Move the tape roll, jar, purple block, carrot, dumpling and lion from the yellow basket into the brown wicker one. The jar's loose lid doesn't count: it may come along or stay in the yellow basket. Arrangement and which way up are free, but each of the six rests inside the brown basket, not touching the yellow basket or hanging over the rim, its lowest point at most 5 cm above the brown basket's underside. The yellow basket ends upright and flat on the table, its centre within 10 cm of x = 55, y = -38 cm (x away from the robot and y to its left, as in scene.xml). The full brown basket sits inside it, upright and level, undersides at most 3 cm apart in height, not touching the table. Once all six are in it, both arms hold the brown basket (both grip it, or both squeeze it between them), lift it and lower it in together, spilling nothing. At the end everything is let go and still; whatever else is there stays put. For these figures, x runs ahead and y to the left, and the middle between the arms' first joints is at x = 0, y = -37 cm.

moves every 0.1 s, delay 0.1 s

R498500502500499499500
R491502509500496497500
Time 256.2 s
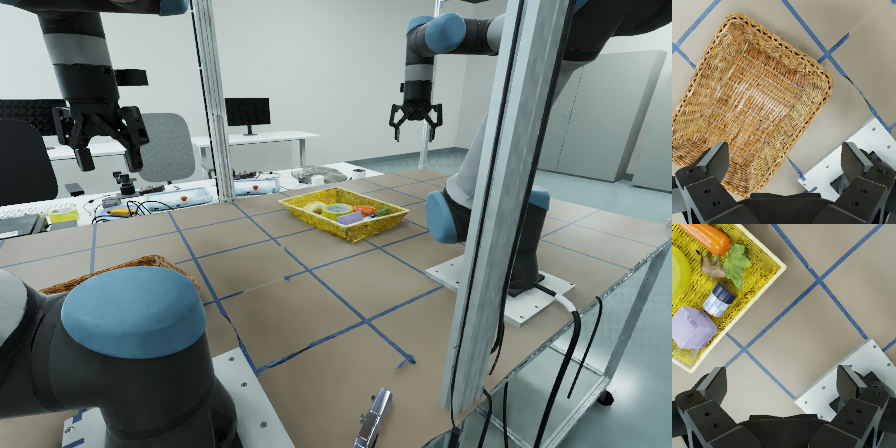C522 R559529485501600496599498485085 L405527383502600498599498485085

R481505518499491494500
R467511526499486491500
R453517531500481488500
R437525533501478486500
R422534531502476485500
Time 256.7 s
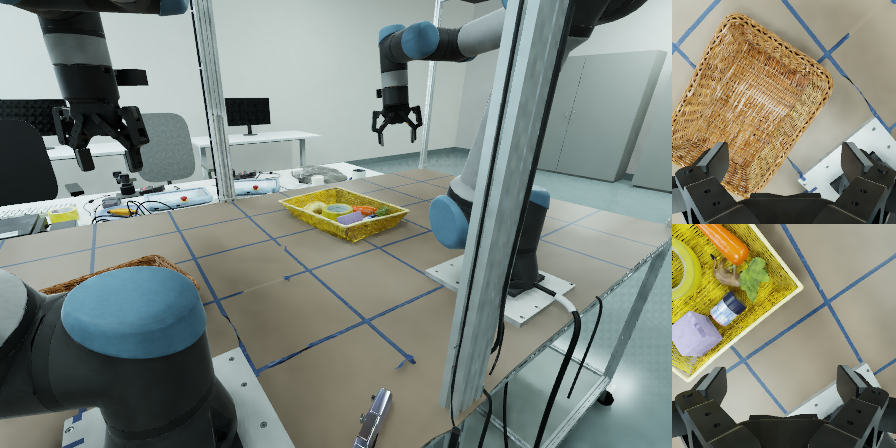C522 R546533495514599498599486504085 L405527383502600498599498485085

R408544523503475485500
R399552511505474485500
R395558498506474485500
R398562485507475487500
R407562475507478489500
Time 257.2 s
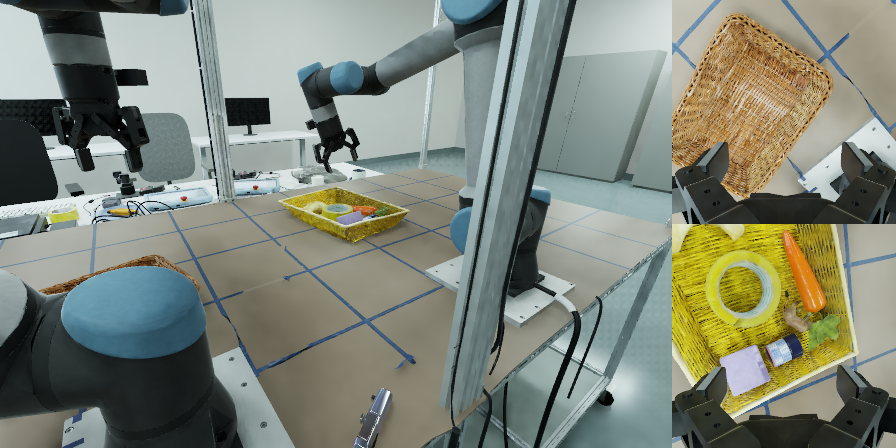C522 R503554502534593514584463539085 L405527383502600498599498485085

R422556470507481491500
R441545472506486493500
R464530480504491495500
R485515490501496498500
R497505498
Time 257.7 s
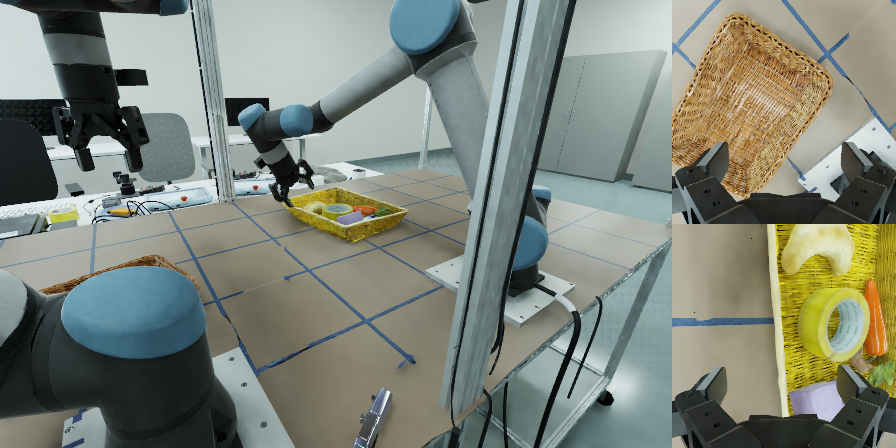C522 R475574491539587531568450553085 L405527383502600498599498485085

hold
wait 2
L498501501
L494503506498503499500
L487508512497506498500
L479513518495510497500
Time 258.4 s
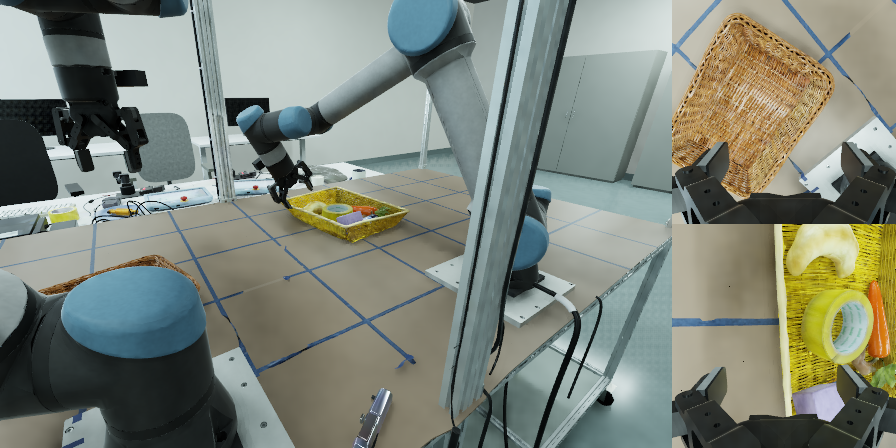C522 R474574491539587531568450554085 L403528384502600497598498483085

L471519521494512496500
L464524524493514494500
L458531525494515492500
L452538524494516491500
L448545520495517490500
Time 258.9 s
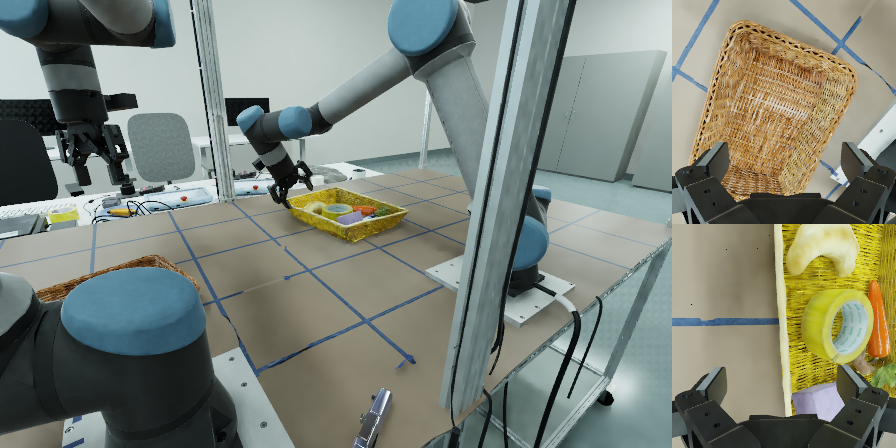C522 R474574491539587531568450554085 L389538394509599487592487464085

L447550515495516489500
L448553510497515488500
L450553506498514488500
L455550501499512489500
L462544498499510490500
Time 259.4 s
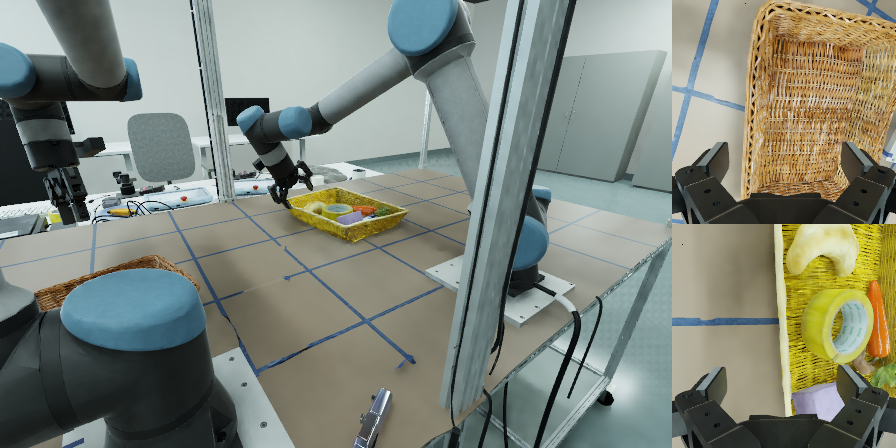C522 R474574491539587531568450554085 L366560399521595478578470445085

L472535496500507493500
L482523497500505495500
L492511499501502498500
L498503500
hold
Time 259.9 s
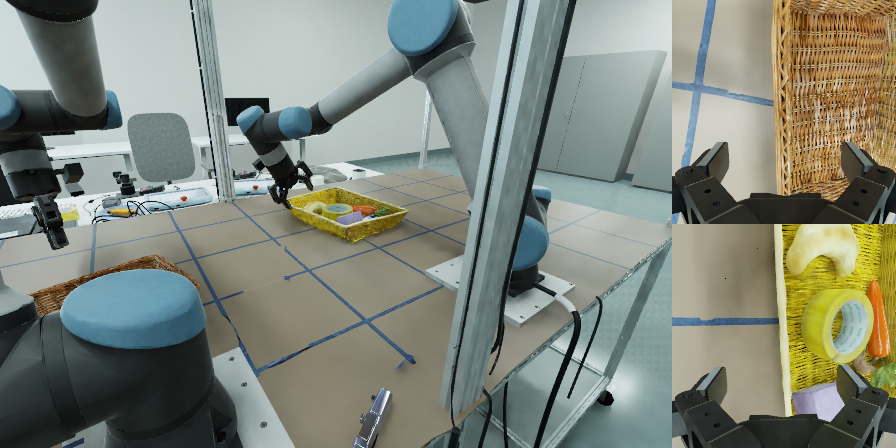C522 R474574491539587531568450554085 L356572399527593476570464438085

hold
hold
R503504501500500500460 L502506498499500500460
R506509503500499500460 L503511496499500500460
R509513504500499500460 L504515495500500500460
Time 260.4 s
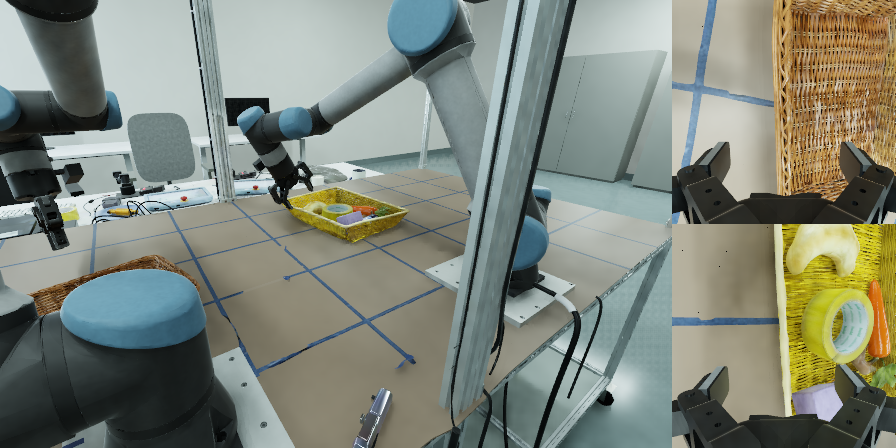C522 R475575491539587531568450554074 L356573398527593476570464438076

R509513505500498500474 L504515495500500500472
R509513505500499500490 L505515495500500500488
R509513505 L504515495
R508512505501499500500 L504515496
R507511504 L504514496
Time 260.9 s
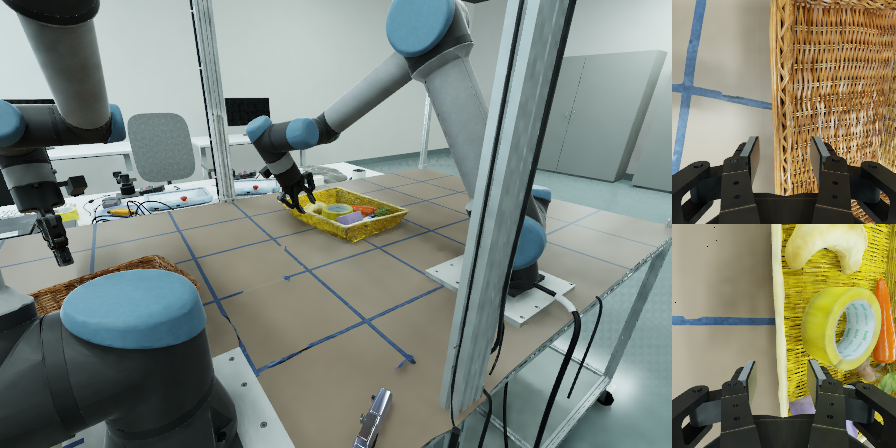C522 R479581493539587531567450555040 L358579396527593476570464438040

R506509504500498500500 L504513496
R506509504 L504512496
R505508504 L504511497
R504507503 L504510498
R504506502 L504509498
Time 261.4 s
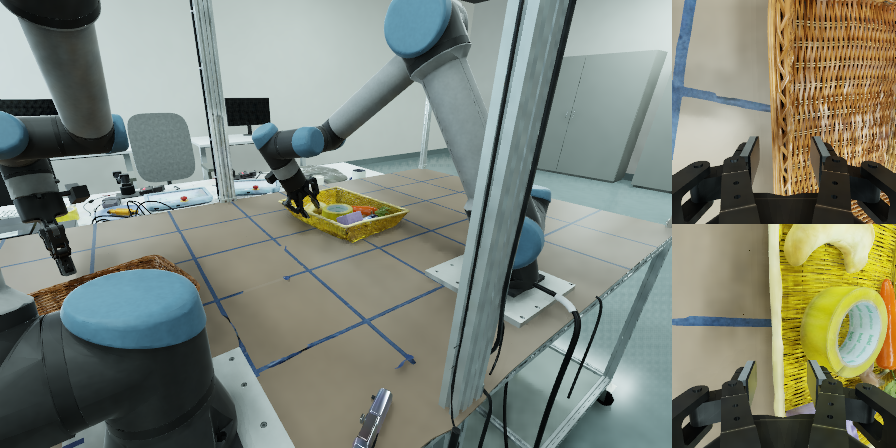C522 R482585495539586532566450556040 L359583395527593476570464438040

R504506502500499501500 L503509498
R503505502 L503508498
R503504502 L503508498
R502503502 L503507498
R502503502 L503507499499499499500
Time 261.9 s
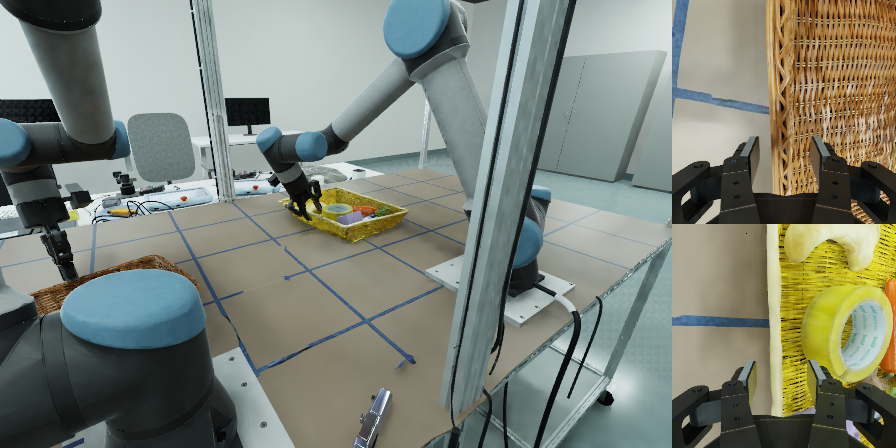C522 R484588496538587532565450557040 L360586394527593476570464438040

R501503502 L502506499
R502503501 L502505499
R502503501501499500500 L502504499
R501502501 L502505499
R501501502 L502505499
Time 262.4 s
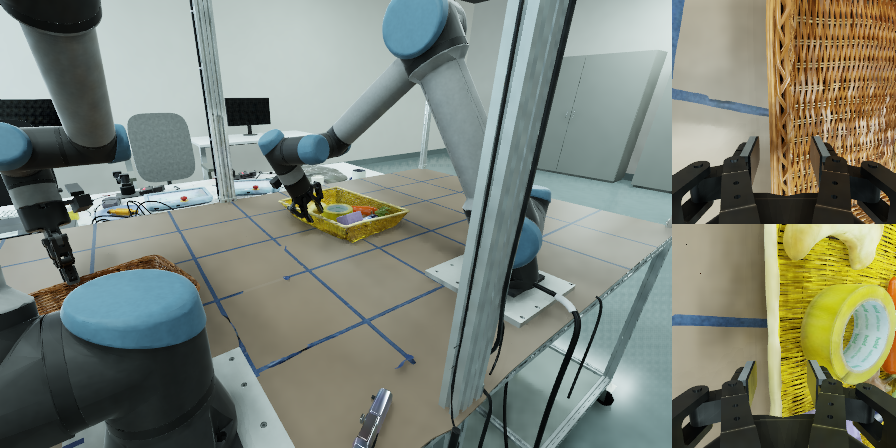C522 R485590496538587533565450557040 L360588394528593476570463439040

R500501501 L502505499
R501502501 L502504499
L502504499
R500502501500500500482 L502504499500500500482
R500501501500500500482 L502504499500500500482
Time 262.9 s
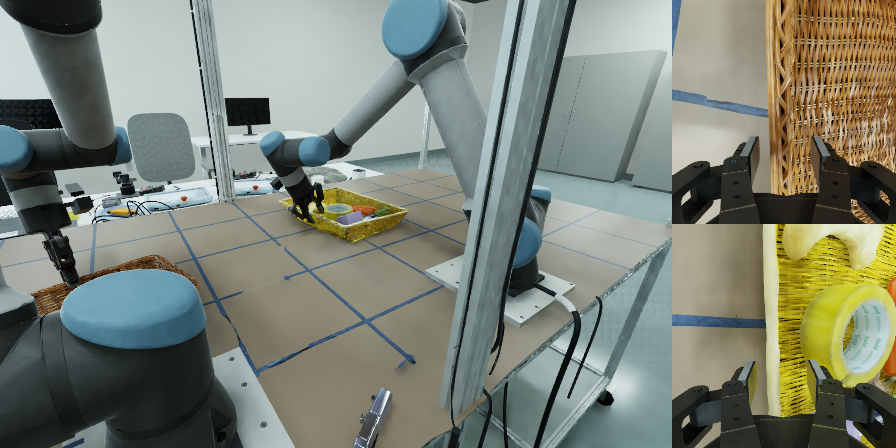C522 R486590497538586533565450557039 L361589393528593476570463439040

R500501501500500500484 L502504499500500500483
R500500501500500501491 L502503499500500500490
R499500501500500501492 L502503499500500500492
R499500501500500501486 L501502500499500500486
R499498501500500500493 L501501500499500500493
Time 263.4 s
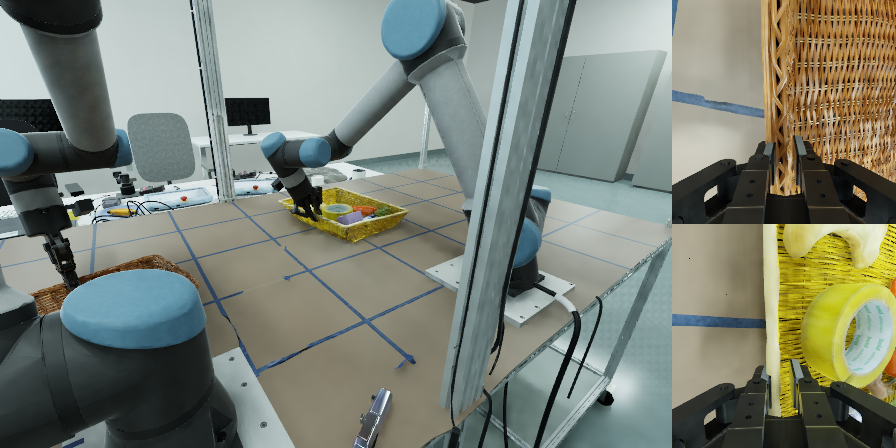C522 R486591497538587533565450557014 L361590393527593476570464439014

R499498501500500500486 L501500500500500500487
R499498500500500500493 L501501500500500500490
R499497501504500497493 L501499500499500498490
R499495501508500492494 L501499500497500496490
R499496501507500493494 L501499500497500497490
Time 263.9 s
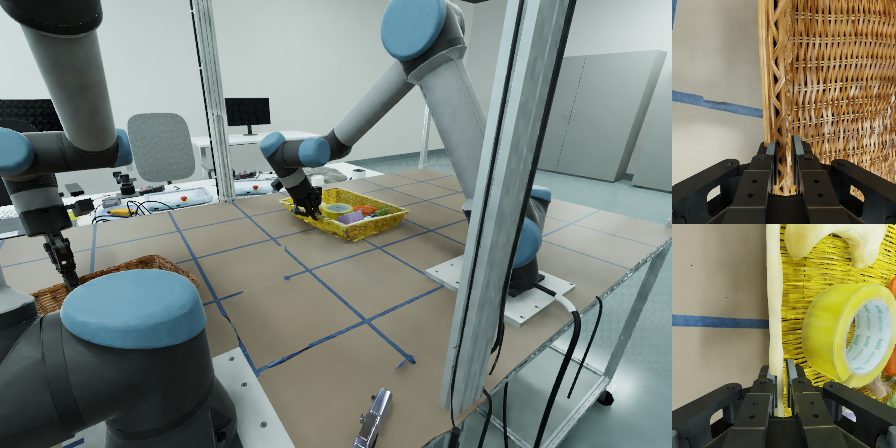C522 R486591497540585535564447556007 L361589393528593475570462439011

R499498500503500497493
hold
hold
hold
R500498501
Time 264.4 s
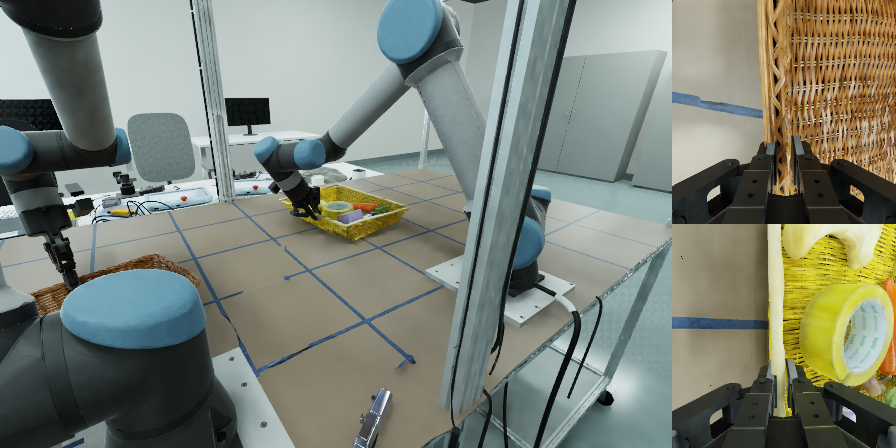C522 R486590497544582538561442554007 L361589393530592473570460440011

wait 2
R500498500502500498493 L506500503500494499490
R500498500504500496493 L511499506499487499490
R500498500503500497493 L511499506499487499490
L511499506500486499490
L512499507501485500490
L511499506500486500490
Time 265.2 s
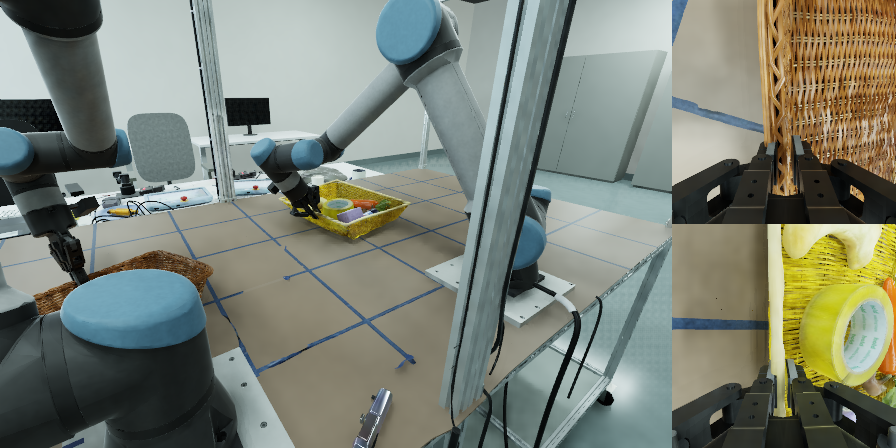C522 R486590497546579540559439552007 L365589395536591478578458453011

L511499505500486500490
L512499505500485500490
L511499505501486500490
L511498505500487501490
L513498505500486500490
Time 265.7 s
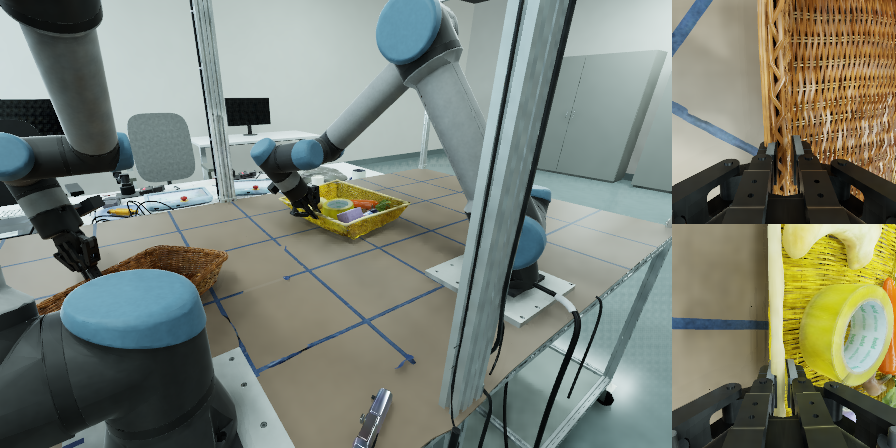C522 R486590497546579540559439552007 L370590398539591487586458471011

L512498504500486500490
L512498504501486500490
L513498504501486501490
L513498503500486500490
R495501496 L509498502500491500490
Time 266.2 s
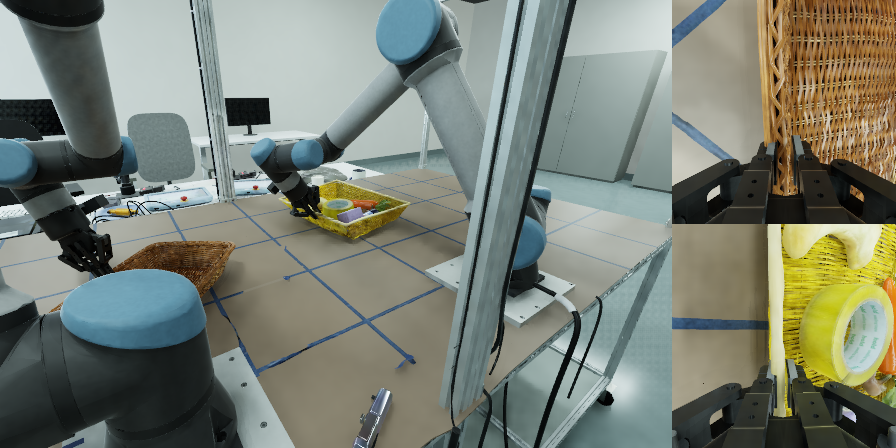C522 R486590497546579540559439552007 L376590399541591495591459491011

R491500492 L506498501500494500490
R488500488500501499493 L506498501501494501490
R488500488 L506498501501494500490
R487500488 L506499501501494500490
R487500488500501500493 L506499501500494500490
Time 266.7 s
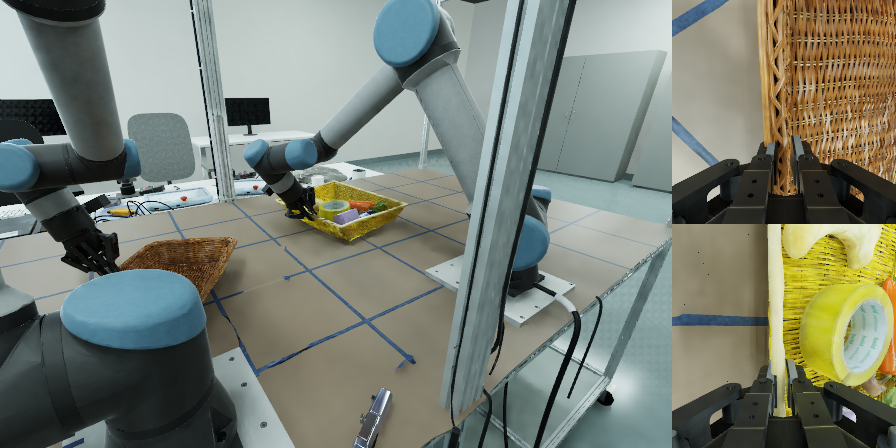C522 R482590493547579540559438552007 L379590400541591500591459500011

R488500488 L506498501500494500490
R490500491 L505498502500496500490
R490500491500501500493 L505498502501496500490
R489500490 L506499501501495500490
R488500488500502500493 L507498501501494500490
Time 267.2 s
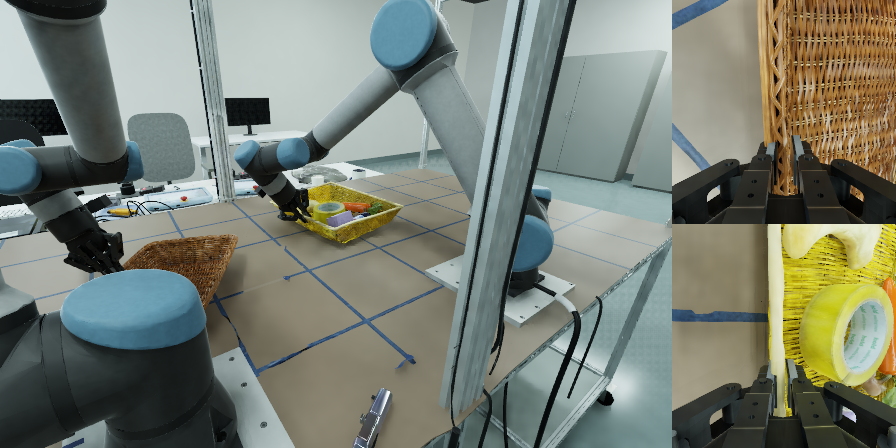C522 R477590489548579539560438551007 L381590400541591503591458507011

R488500488 L507498501500494500490
R487500488 L506498502500495500490
R487500487500501500493 L506498501500494500490
R487500487 L506498501501494500490
R491499490 L505498501501495501490
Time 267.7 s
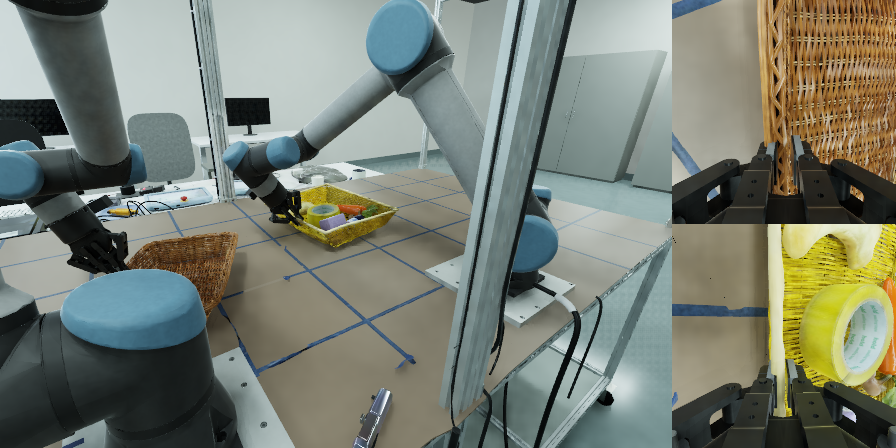C522 R472590484548579538561438550007 L383590401541591506590458516011

R490500491500501500493 L505499501501496501490
R490500490 L506499502500496500490
R487500488 L506498501500495500490
R488499487500501500493 L506498502500494500490
R487500488 L506498501501494500490
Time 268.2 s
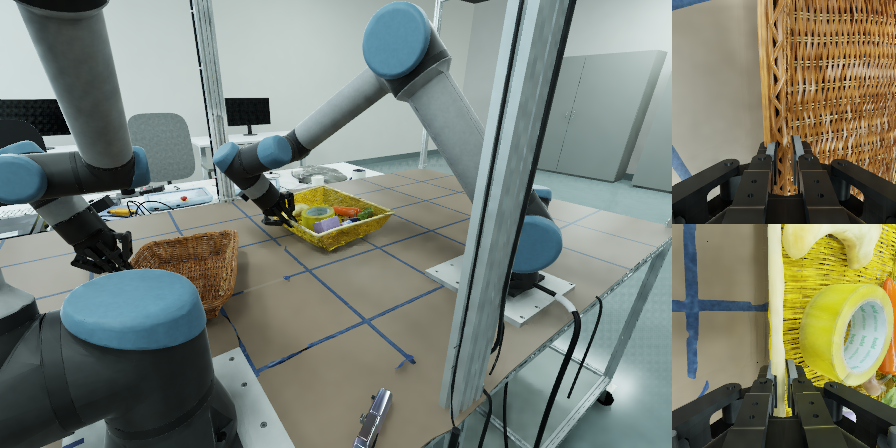C522 R467590479549579538562438549007 L385590401540591509588459522011

R487500488500502500493 L507499501501494500490
R487500488 L507498501501494500490
R491500490 L505498501500495500490
R491500490 L505498501500496500490
R490500490500501500493 L505498501500496500490
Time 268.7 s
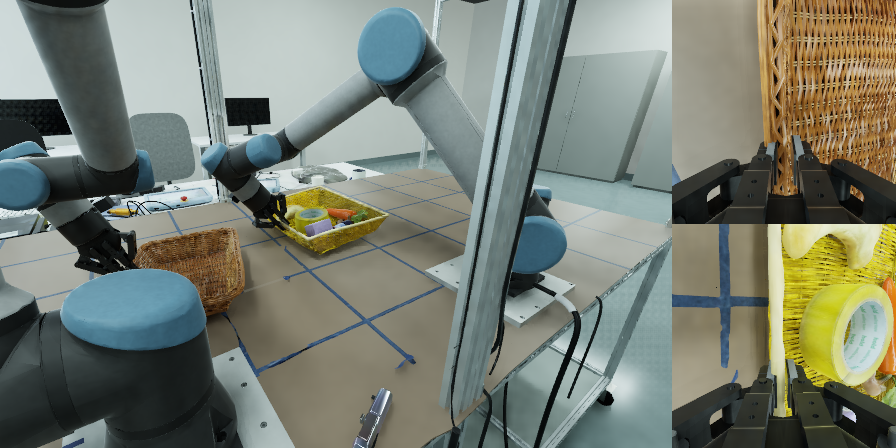C522 R462590474549579537563438548007 L388590401539591513586458530011

R487500488 L507498501501495500490
R488500487500502500493 L506498501501494500490
R488500487 L507499501501494500490
R488500487 L506499502500494501490
R487500488500501500493 L506498502500494500490
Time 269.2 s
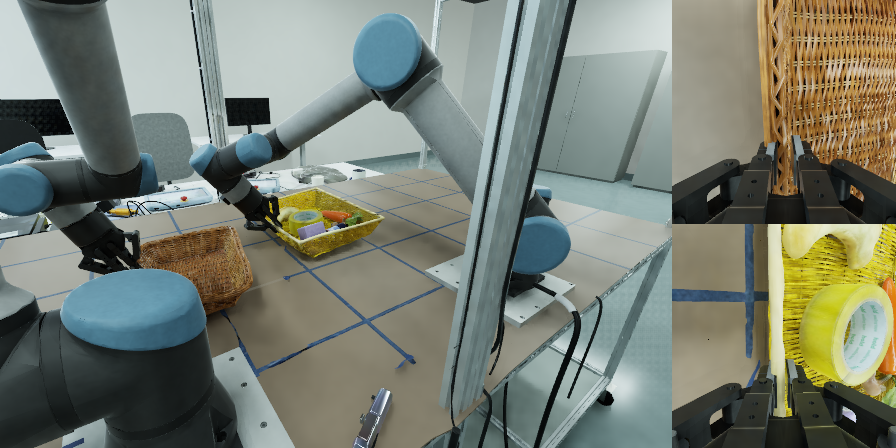C522 R457590469550579536564439546007 L390590401538591516583458537011

R490500490 L505498501500496500490
R490500490500501501493 L505498500501496500490
R490501489499501502493 L505499500500495501490
R488501488498501502493 L506499501500494502490
R488501488498501502493 L506499501500494501490
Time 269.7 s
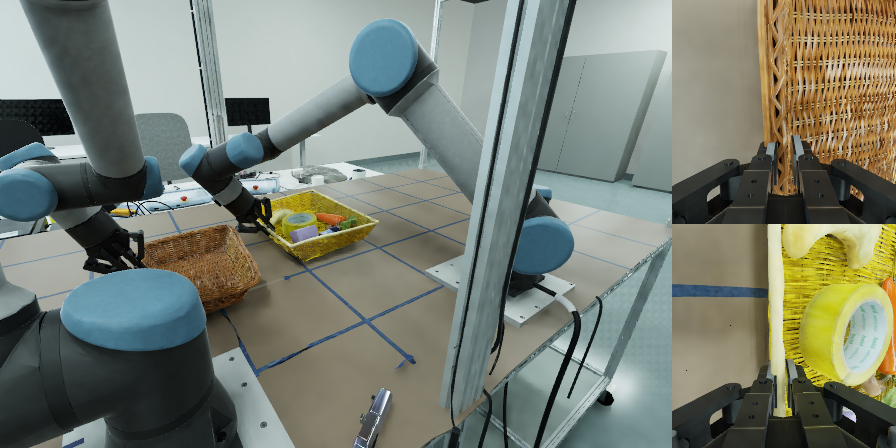C522 R452590465549580535565440546007 L392590402536591519580459543011

R488500488498501502493 L506499501500495501490
R487500487499502502493 L506499501500494501490
R487501487498502502493 L506499501499494502490
R490501490 L505499500500495501490
R495502494497500505514 L502500499499498502514
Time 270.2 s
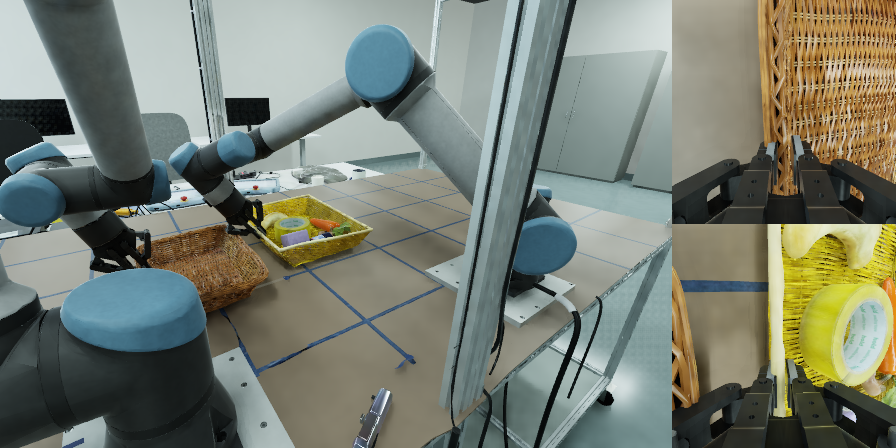C522 R447590460547582532568443546007 L395590402533592521577461551011

R498502497495500507505 L501501499499500503500
R500500498496500506521 L500499499498500502517
R499497499498500502510 L500498499499500501509
R490476493500500500514 L492475494
R480456486 L485453490
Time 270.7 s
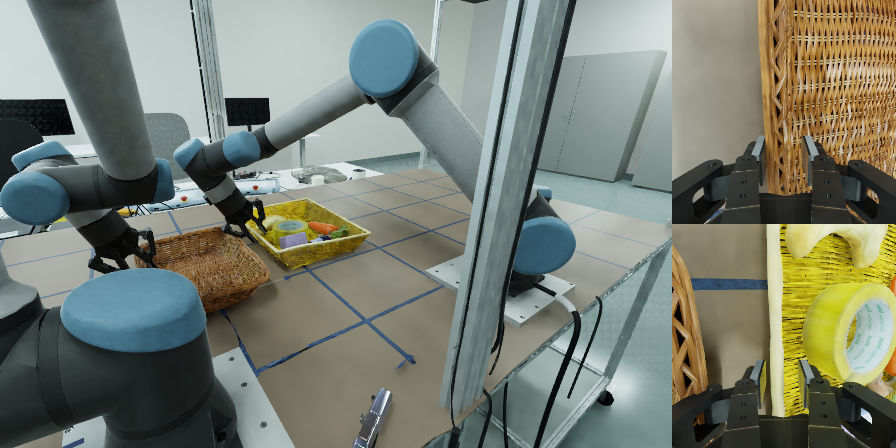C522 R446590459542586528572449548027 L395589402531593519577464552028

R493445494497500505540 L478440486501500500540
R513449508494500509540 L477445486501499500540
R530452520492500512540 L476450485501499500540
R529451521492500512540 L476449485501500501540
R530452521492500512529 L477449484501500501531
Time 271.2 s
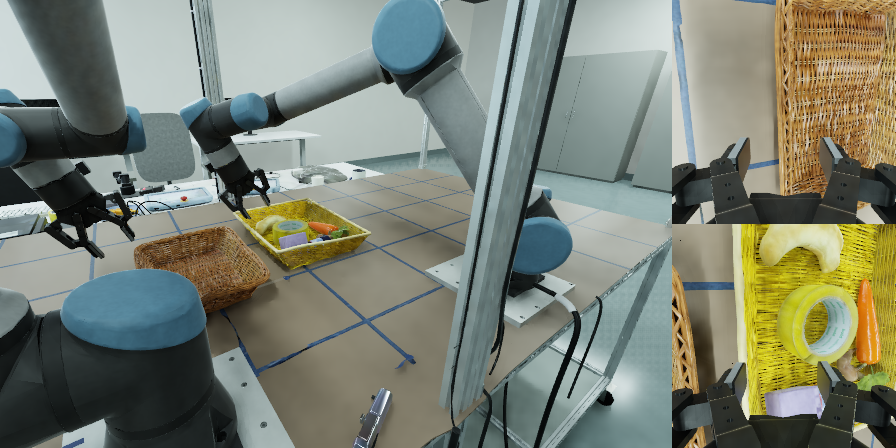C522 R448570460533592522576460551062 L386567396531593520577463552060

R530452521492500512516 L477449485501500501519
R531453521492500512500 L476450484500499500507
R531453520492500512500 L476450485
R531453520492500512500 L476449484
R530453520492500512500 L476449484
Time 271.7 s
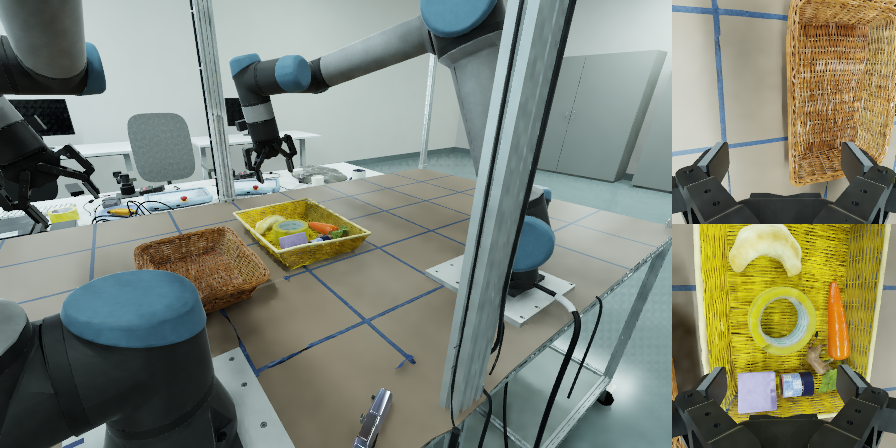C522 R461549470516598510582481555085 L376545389531593520577463552085

R531453521492500512500 L476449484
R531453521492500511500 L476449484
R521470513495500507500 L485467489
R509486504498500503500 L492485494
R501499498
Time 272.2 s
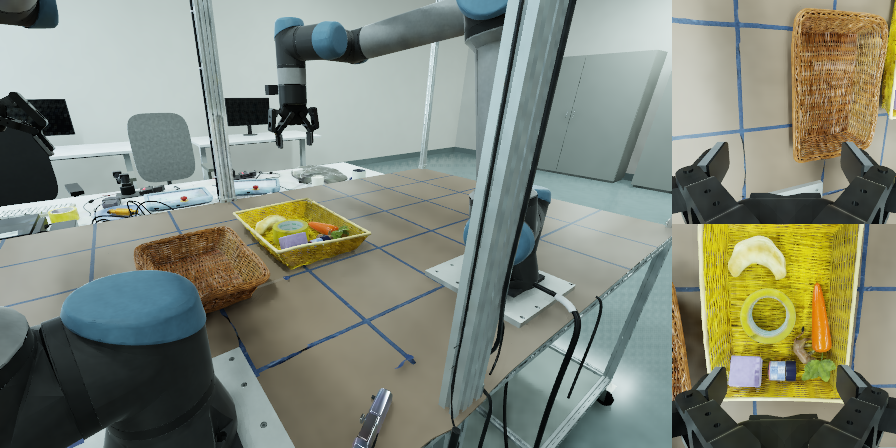C522 R473531478500600500583500556085 L367526383531593520577463552085

hold
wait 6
R499512503
R497541510
R496578516
R501606517
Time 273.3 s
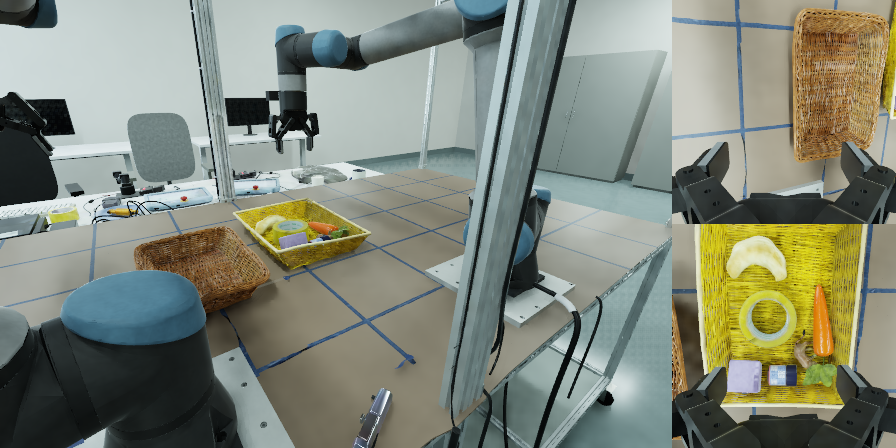C522 R472539479500600500583500556085 L367526383531593520577463552085

R508613513
R514600507
R512569503
R507534500
R502510500
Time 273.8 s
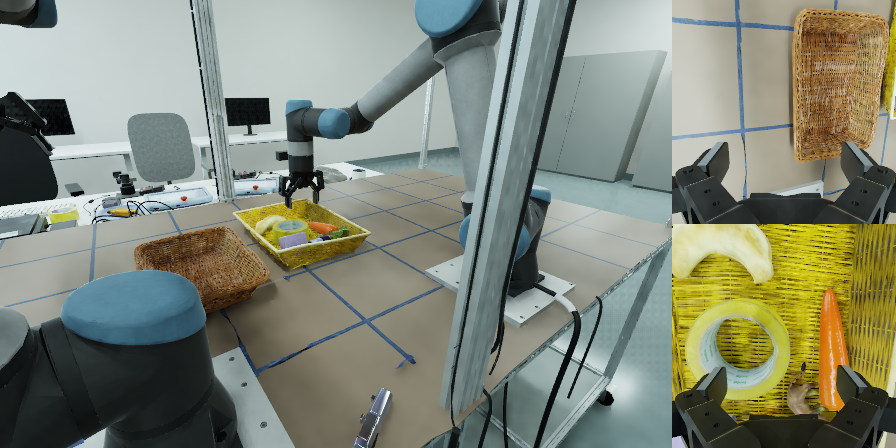C522 R476579484500600500583500556085 L367526383531593520577463552085

R500503500
R500502500
R500502501
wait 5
R499506500500500500460
R499512500500500500460
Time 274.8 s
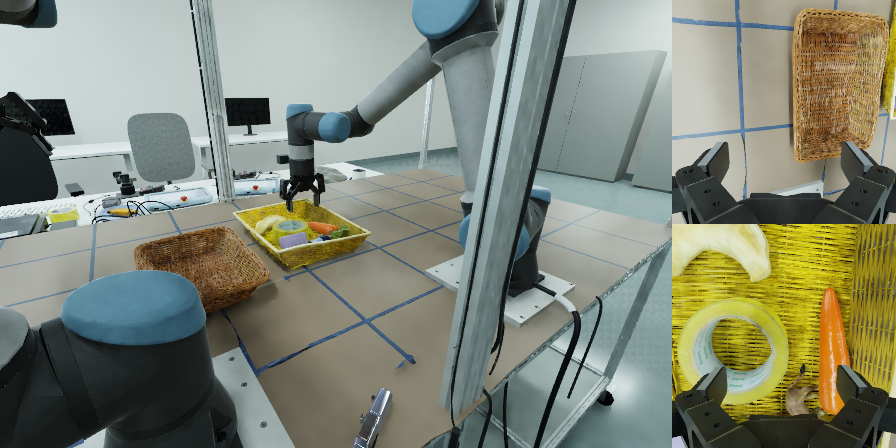C522 R476580484500600500583500556083 L367526383531593520577463552085

R500517500500500500462
R500517499500500500478
R501516499500500500494
R501516499
R501517499
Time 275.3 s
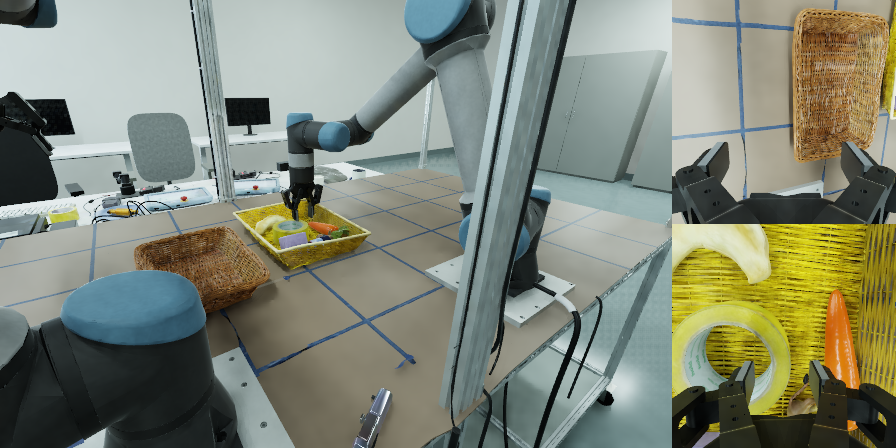C522 R476587484500600500583500556044 L367526383531593520577463552085

R501518499
R501518499
R501516498
R501511499
R501506499
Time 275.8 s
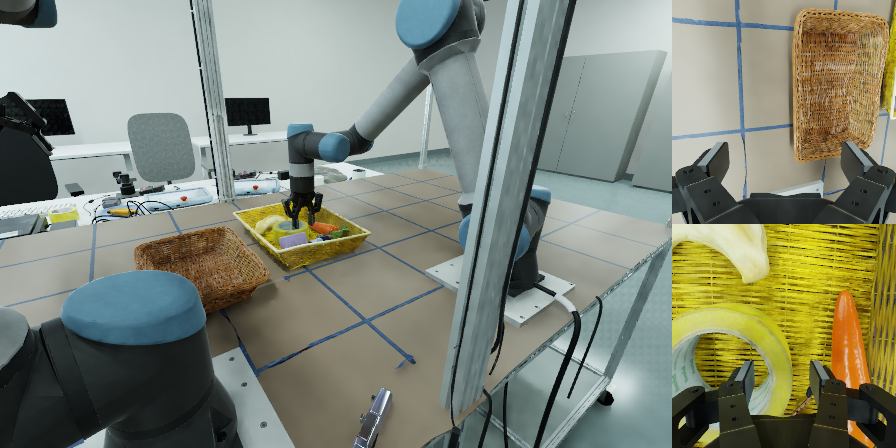C522 R476593484500600500583500556044 L367526383531593520577463552085

R501503499
R501502498
R501501498
R501499499
R500499499500500500460
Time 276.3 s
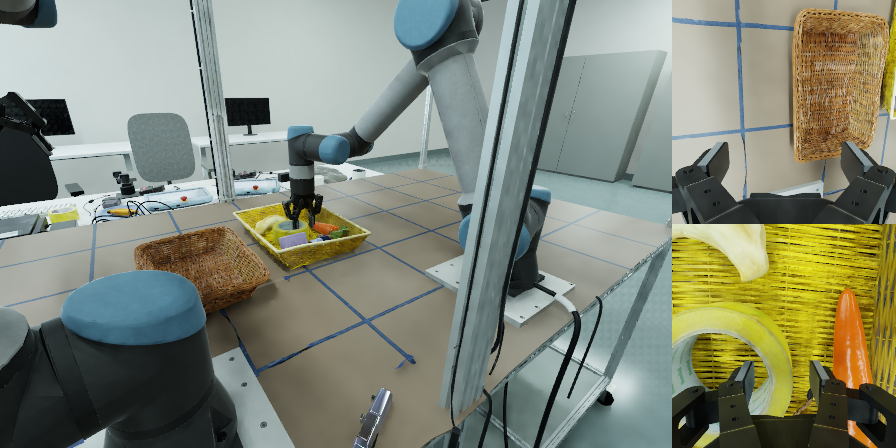C522 R476595484500600500583500556044 L367526383531593520577463552085

R500499500500500500460
R500499500500500500460
R500499500500500500475
R500499500500500500482
R500499500500500500482
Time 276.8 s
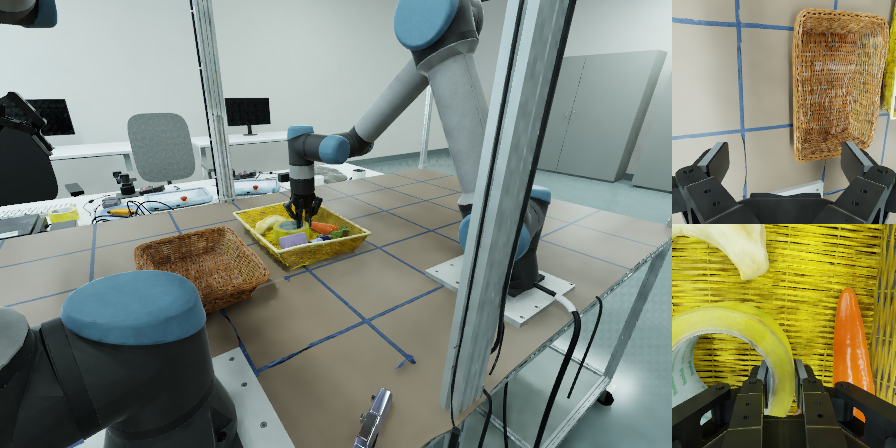C522 R476595483500600500583500556018 L367526383531593520577463552085

R500499500500500500482
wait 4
R500474501
R500449501
R499429501
R499430501
R499455501
R499479501
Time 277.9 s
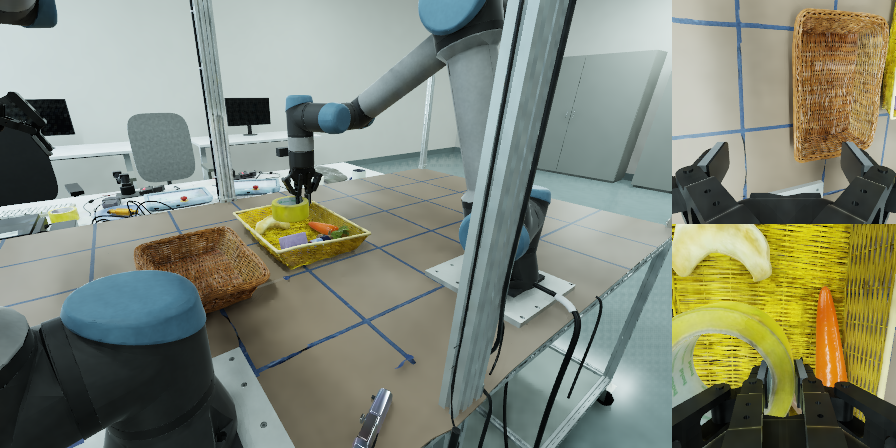C522 R476572483500600500583500556018 L367526383530593520577463552085

hold
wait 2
R490501493
R468503472500496500490
R439507440500491500490
R417512406500486500490
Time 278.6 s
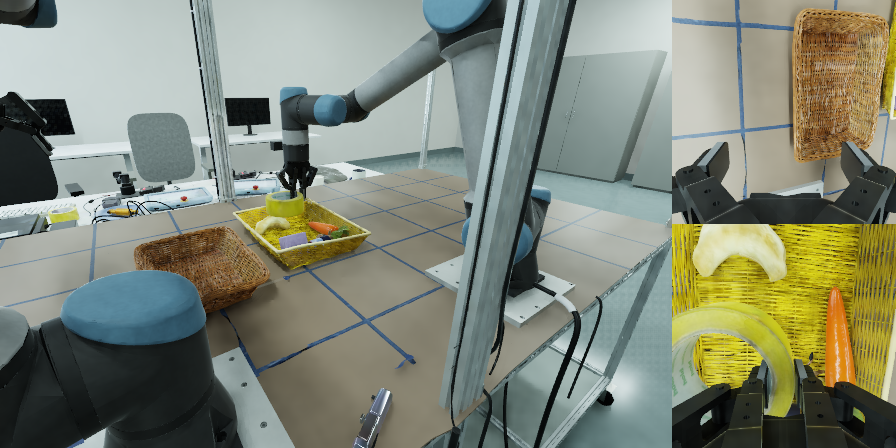C522 R470570478500600500582500558018 L367526383530593520577463552085

R409518377500484500490
R441514412500490500490
R450516404500490500490
R458517398500490499490
R462515408500490499490
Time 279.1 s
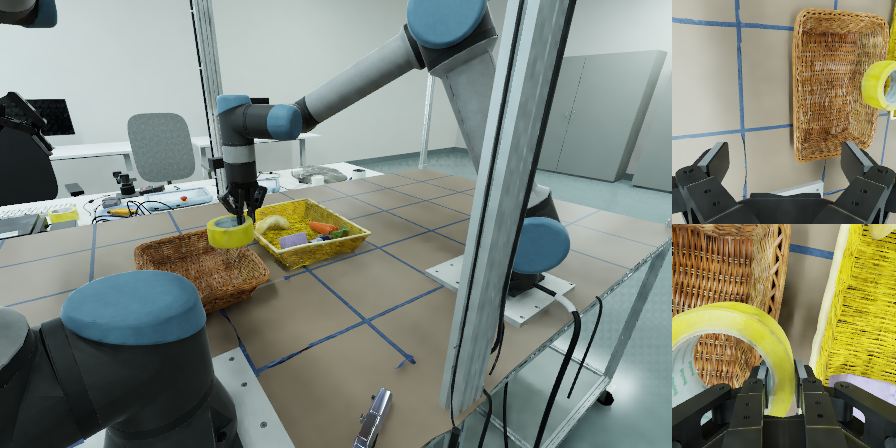C522 R439575435499600500569500572018 L367526383530593520577463552085

R477513426500493499490
R488510452500496500490
R490509458500497500490
R498505489
R499503500
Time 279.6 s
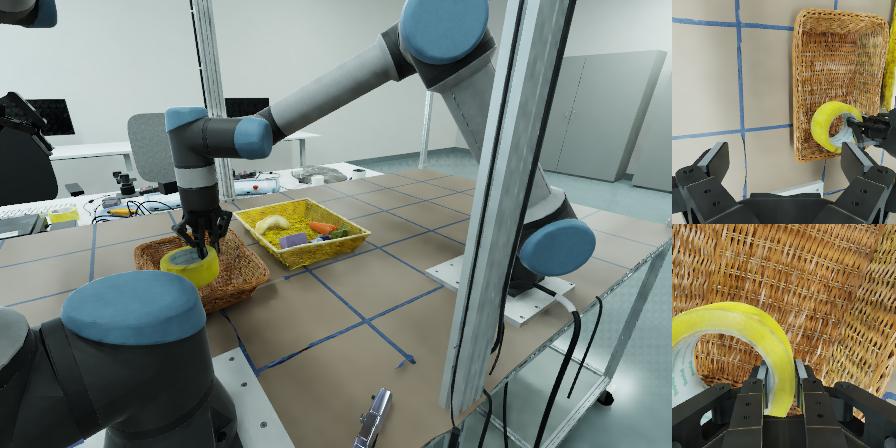C522 R430579407500600500562500578018 L367526383530593520577463552085

R499503500
R500503500
R500503500
hold
hold
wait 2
